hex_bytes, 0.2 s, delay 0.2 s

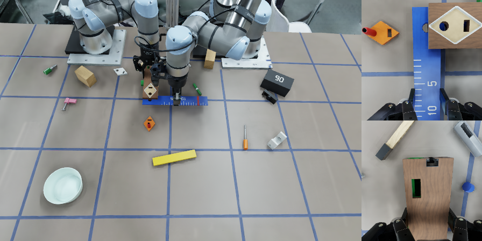R -93 753 664, 1 98 -18, 100 0 1, 63. L 17 747 541, 0 100 0, -2 0 100, 44. Camera 803, 4 86 51, 100 -5 0

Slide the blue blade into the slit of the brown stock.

800800800800800800BB28018127F9800800800F56
